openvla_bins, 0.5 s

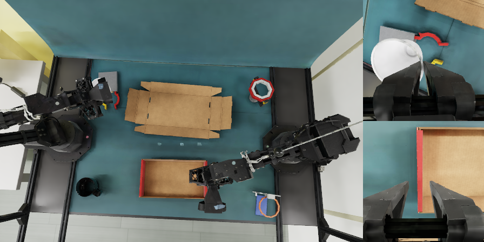R 101 222 901, -2 34 94, -100 -2 -1, 29. L -320 -96 935, 22 -16 96, 27 96 10, 1. Camera 1026, 0 -24 -97

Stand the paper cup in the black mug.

128 128 128 128 128 128 117 159 162 108 122 138 150 0
